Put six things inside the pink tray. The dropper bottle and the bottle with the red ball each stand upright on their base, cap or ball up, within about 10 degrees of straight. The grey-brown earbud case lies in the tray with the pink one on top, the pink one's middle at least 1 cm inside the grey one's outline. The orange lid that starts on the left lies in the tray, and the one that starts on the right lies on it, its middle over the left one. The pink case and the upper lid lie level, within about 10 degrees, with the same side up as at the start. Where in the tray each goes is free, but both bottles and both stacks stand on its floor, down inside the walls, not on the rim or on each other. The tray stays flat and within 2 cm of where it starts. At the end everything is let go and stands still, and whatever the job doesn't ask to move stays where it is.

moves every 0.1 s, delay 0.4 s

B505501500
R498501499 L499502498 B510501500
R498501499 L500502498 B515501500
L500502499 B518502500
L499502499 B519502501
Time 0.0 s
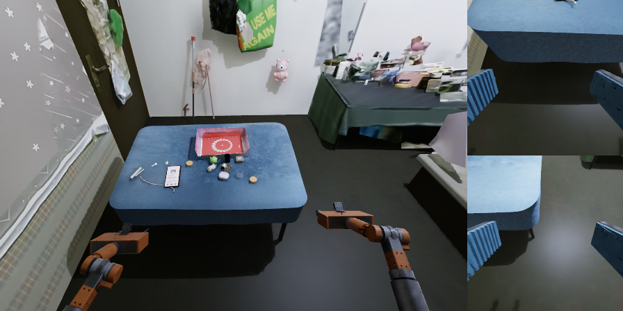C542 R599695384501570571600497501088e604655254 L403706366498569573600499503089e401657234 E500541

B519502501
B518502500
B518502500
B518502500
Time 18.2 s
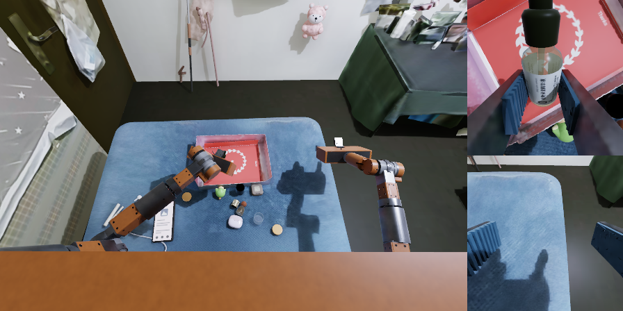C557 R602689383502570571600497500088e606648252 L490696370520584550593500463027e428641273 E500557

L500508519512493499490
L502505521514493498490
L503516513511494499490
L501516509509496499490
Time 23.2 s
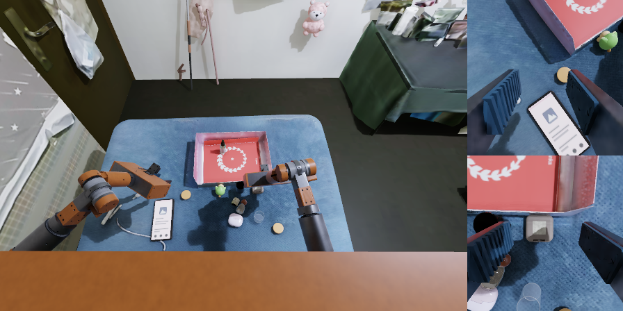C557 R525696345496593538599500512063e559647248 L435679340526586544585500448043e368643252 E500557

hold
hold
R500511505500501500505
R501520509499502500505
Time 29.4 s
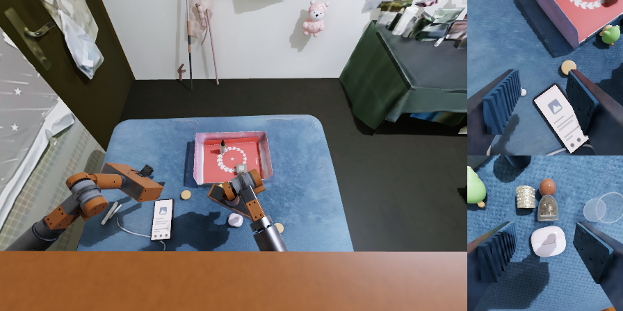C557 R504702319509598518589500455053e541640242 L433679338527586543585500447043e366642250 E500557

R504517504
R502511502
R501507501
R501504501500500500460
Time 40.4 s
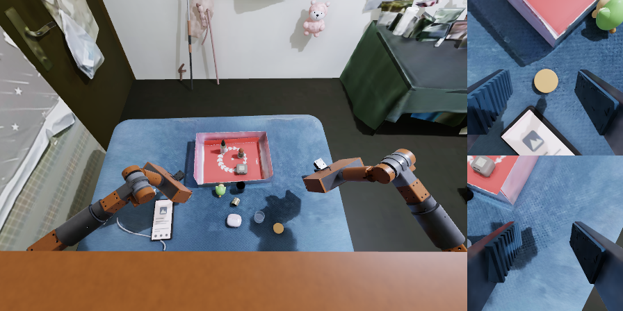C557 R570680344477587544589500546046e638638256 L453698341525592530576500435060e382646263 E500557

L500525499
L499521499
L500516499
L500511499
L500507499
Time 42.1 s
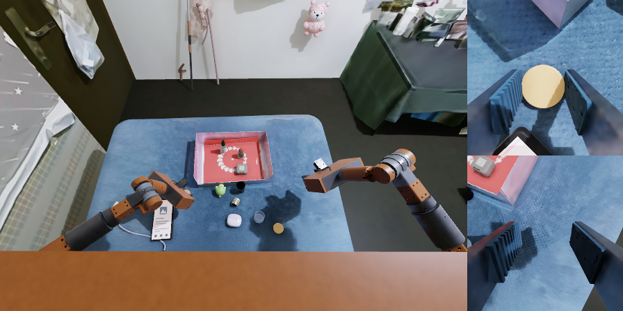C557 R570680344477587544589500546046e638638256 L453713341524592530576501435037e383647260 E500557

L502457502
L503442503
L524456518501503500490
L543475531501504500490
L550495537501504499490
L552511539500505499490
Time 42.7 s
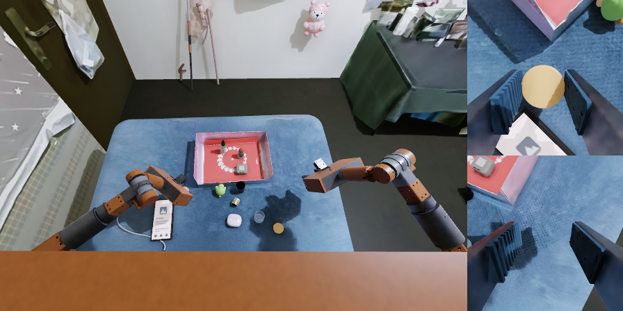C557 R570680344477587544589500546046e638638256 L455694341524593529576501435037e387645267 E500557

L549520536500504500490
L547524534501504500490
L534528524500504500490
L523530516
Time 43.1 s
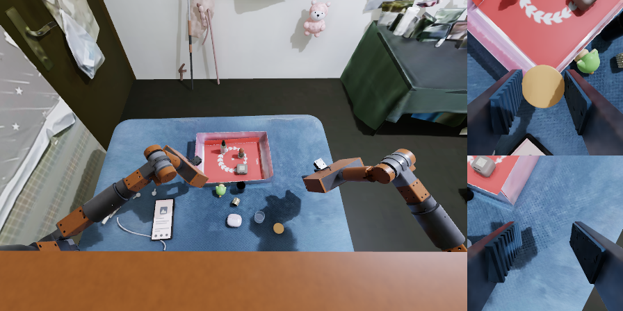C557 R570680344477587544589500546046e638638256 L473693354526593527572500431037e399642280 E500557

L512525508e519499501
L503520501
L501514499
L500509499
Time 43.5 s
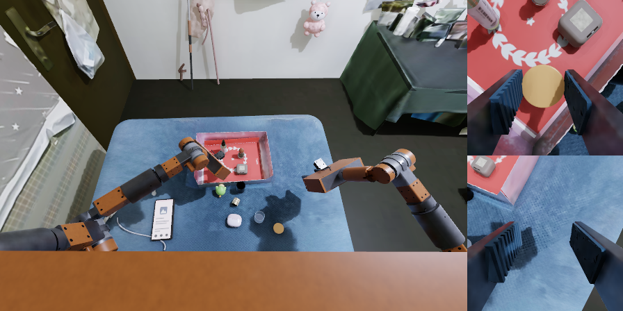C557 R570680344477587544589500546046e638638256 L489705366528592527568500427037e413638288 E500557

L500504500
hold
hold
hold
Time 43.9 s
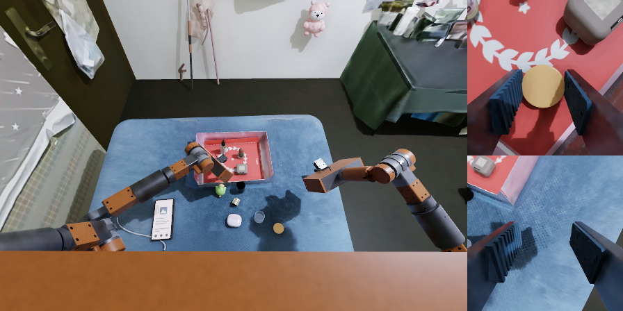C557 R570680344477587544589500546046e638638256 L490711366528592527568500427037e417638288 E500557

L500500500500500500517
L500500500500501500517
L500500500500500500513
hold
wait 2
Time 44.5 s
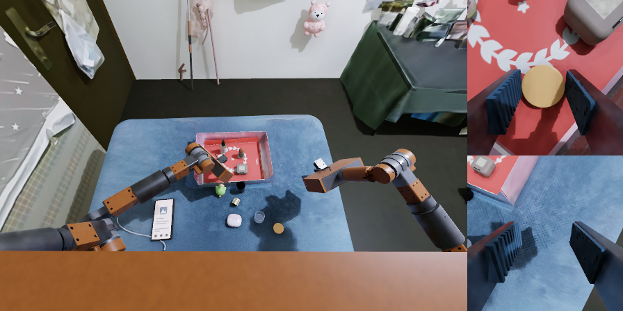C557 R570680344477587544589500546046e638638256 L490711366528592526568501427052e417638288 E500557

R494503491 L498487500
R488506483499499500500 L498475499
R478511470497499499506 L482467491501498499500
R472515461496500498506 L464462482502497498500
R467516456495500498508 L453469476503494497500
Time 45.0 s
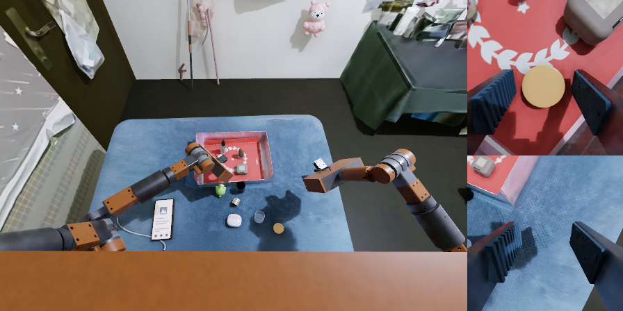C557 R568680342477587544588499547046e636639254 L490708365528593526568500427053e414638287 E500557

R466516455495500498506 L446478472503492497500
R466516455496499498500 L445483470503492498500
R467516456496499498500 L444483470503491498500
R474517465496500499500 L445482470503491497500
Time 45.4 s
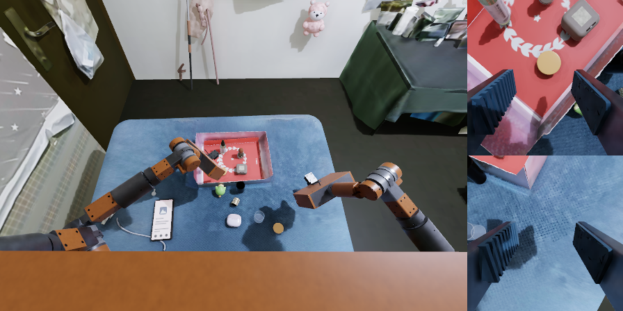C557 R558686328480590539588499547056e631642250 L477693359529591531572500430053e403641280 E500557

R479517473 L446483470503492497500
R488514484e490505484 L454487474502494498500
R496513493 L463490479501496499500e475497467
R499508497 L473494485e483497477
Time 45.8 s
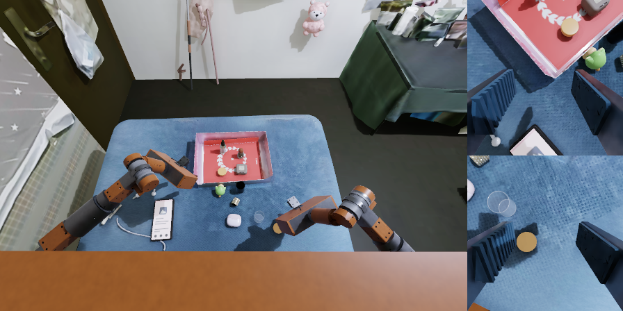C557 R545693310482592534588499548058e621647244 L453685347528588539581500441053e384645264 E500557

R500502499 L481496490
L490498495
L497500499
hold
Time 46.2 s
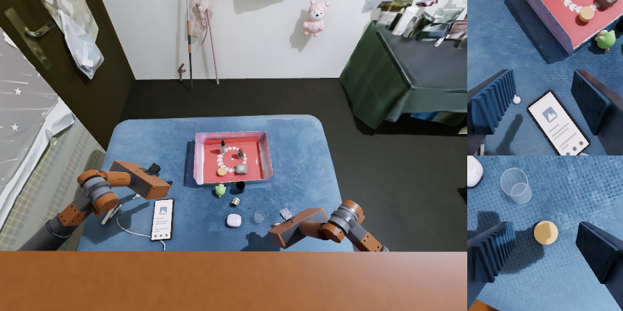C557 R542698306483593533588500547058e618649239 L436680338528586543585500447053e371645251 E500557

hold
R500511500
R499522500499500499500
R500526499
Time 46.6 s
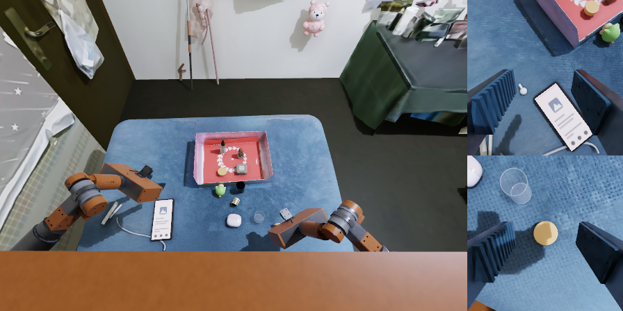C557 R542698306483593533588500547058e618649239 L433679337527586543585500447053e368644248 E500557

R500526499
R501522499
R500517499
R500511499
R500507499
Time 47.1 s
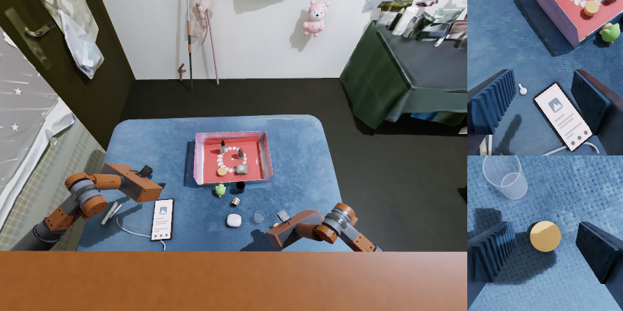C557 R542708306483593533589500547058e618649237 L433679337527586543585500447053e368644248 E500557

R500504500500500500460
R500502500500500500460
R500501500500500500460
R500500500500500500464
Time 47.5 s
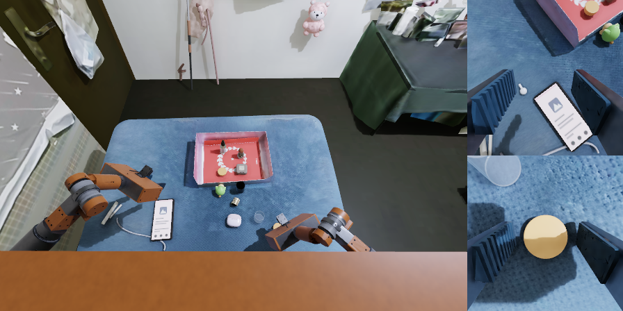C557 R542714306483593533589499546058e618649236 L433679337527586543585500447053e368644248 E500557

R500500500500500500464
R500500500500500500464
R500488500
R500477500
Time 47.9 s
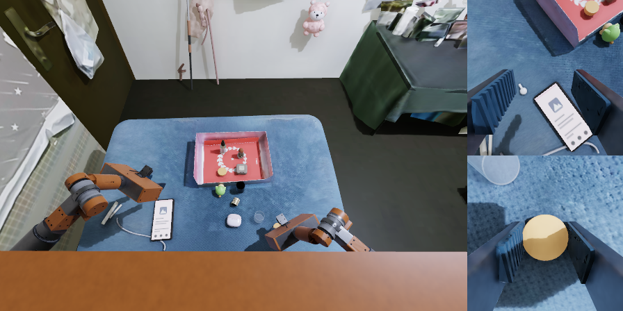C557 R542714306483593533589500546037e618649236 L433679337527586543585500447053e368644248 E500557

R491465511
R482457521
R468469535
R459485545
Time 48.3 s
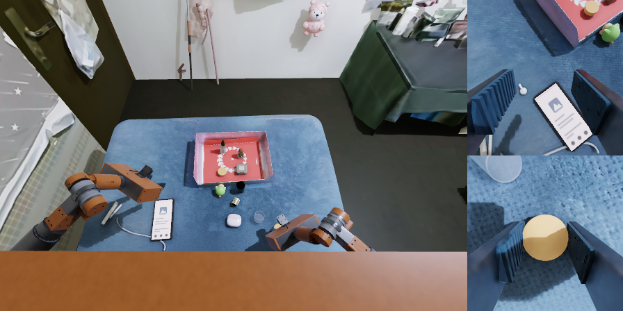C557 R542710305484593532588500547037e616649239 L433679337527586543585500447053e368644248 E500557

R457494546
R457499546
R458502546
R457501547
